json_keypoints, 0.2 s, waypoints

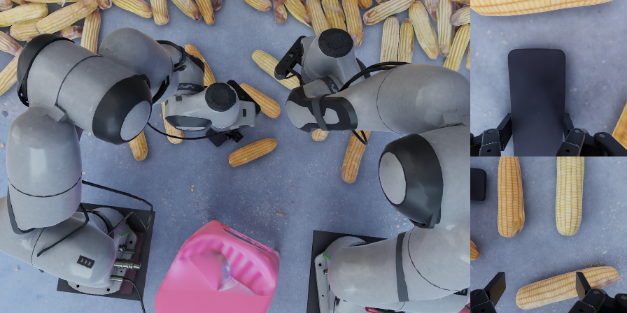R 444 -174 131, -1 0 -100, 85 -52 -1, 84. L 347 50 8, 0 0 -100, -63 -77 0, 61. Camera 71 -16 1304, 15 2 -99, 11 -99 0
{"right": {"points": [444.8, -174.2, 250.8, 399.7, -146.7, 131.2, 488.3, -200.8, 130.4]}, "left": {"points": [347.0, 50.4, 127.8, 321.8, 19.2, 7.7, 372.9, 81.6, 7.9]}}

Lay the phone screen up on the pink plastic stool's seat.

{"right": {"points": [444.7, -174.4, 250.8, 399.6, -146.7, 131.2, 488.4, -200.8, 130.4]}, "left": {"points": [346.4, 50.4, 126.3, 333.6, 34.6, 6.3, 359.6, 66.4, 6.3]}}
